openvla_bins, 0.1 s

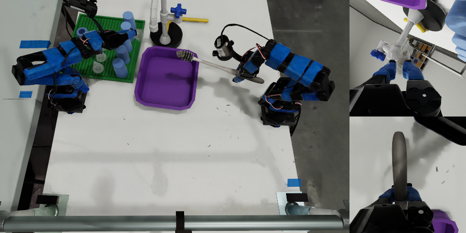R 195 -119 671, -18 21 96, -23 94 -25, 10. L -139 -256 651, 74 -46 48, -66 -38 65, 8. Camera 672, 2 -33 -94

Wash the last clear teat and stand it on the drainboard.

131 121 132 122 139 147 0 116 119 133 127 108 123 0
